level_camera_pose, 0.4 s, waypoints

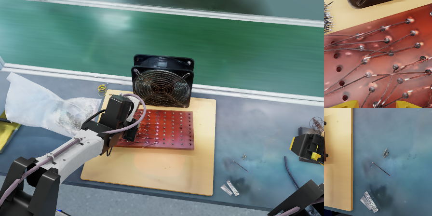R 390 742 346, -39 76 52, 85 52 -12, 94. L -109 862 506, 18 77 61, 94 4 -33, 24. Camera 968, 0 84 55, 100 0 0
R598686337461576552585552488094 L473715376518577561594504467024

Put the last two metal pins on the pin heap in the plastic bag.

R598686337461576552585552489094 L513715367529580552585503448023
